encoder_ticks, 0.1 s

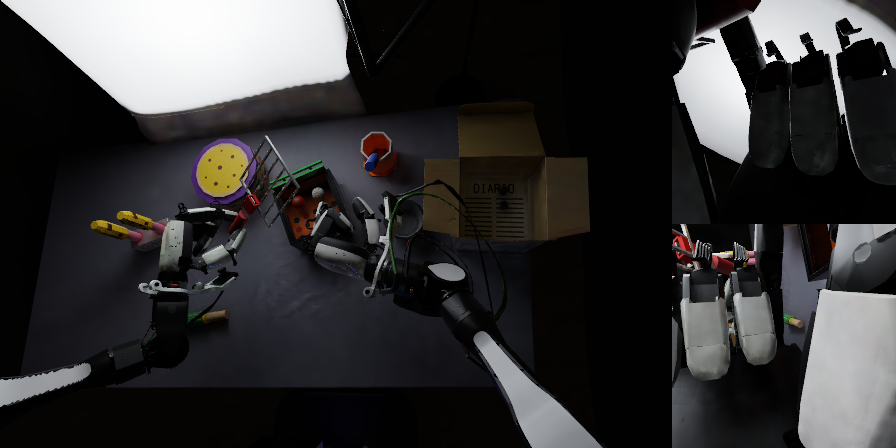R joints -42 -60 69 -47 52 -104, 509 -107 152, 64 25 -72, 13 -97 -22, 43, tips 39 105 69, 43 37 75, 22 73 5, 37 71 -9, 48 71 -25. L joints 36 -63 43 -68 -75 66, 478 82 173, 48 -88 8, 87 48 10, 17, tips 44 -92 69, 44 -48 71, 22 -72 11, 34 -72 -3, 47 -70 -18. Camera 312 -245 867, 22 19 -96, 0 -98 -20
1567,1362,2838,1508,2645,870,43,39,105,69,43,37,75,22,73,5,37,71,-9,48,71,-25,2459,1336,2538,1276,1193,2804,17,44,-92,69,44,-48,71,22,-72,11,34,-72,-3,47,-70,-18

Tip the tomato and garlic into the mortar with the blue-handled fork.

1649,1392,2872,1323,2570,1050,40,39,105,69,43,37,75,22,73,5,37,71,-9,48,71,-25,2530,1348,2533,1364,1161,2640,0,44,-92,69,44,-48,71,22,-72,11,34,-72,-3,47,-70,-18
